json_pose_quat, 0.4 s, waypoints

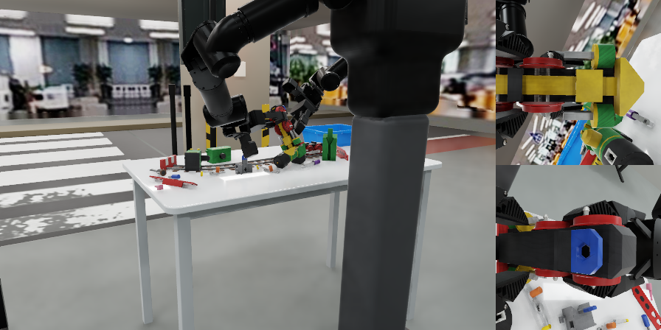R 386 47 144, -45 69 -57, 87 19 -45, 53. L 401 87 189, 18 -98 -6, 87 19 -45, 54. Camera -729 828 344, 86 -46 -23, -47 -88 0
{"right": {"position": [0.386, 0.047, 0.144], "rotation": [0.453, -0.627, -0.626, -0.096], "gripper": 0.053}, "left": {"position": [0.401, 0.087, 0.189], "rotation": [0.411, 0.322, 0.652, -0.550], "gripper": 0.054}}

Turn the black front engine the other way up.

{"right": {"position": [0.386, 0.049, 0.143], "rotation": [0.452, -0.627, -0.627, -0.096], "gripper": 0.012}, "left": {"rotation": [0.411, 0.322, 0.652, -0.549], "gripper": 0.012}}
